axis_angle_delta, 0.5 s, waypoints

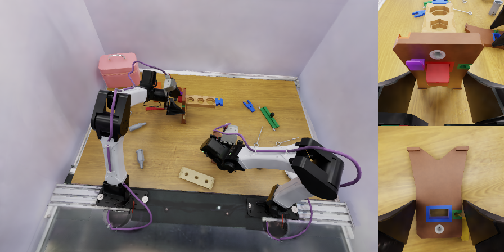R 231 -107 31, 77 -13 -63, -16 -99 0, 86. L 422 86 114, 1 -98 -18, -100 -1 0, 82. Camera -171 36 843, 54 2 -84, 6 -100 2

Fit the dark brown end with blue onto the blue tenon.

right position: 1.2 -0.1 -1.2; rotation: 0.11 -0.07 0.99 0.7; gripper: 8.6
left position: 0.0 0.0 0.0; rotation: -0.52 0.48 0.71 0.7; gripper: 4.1
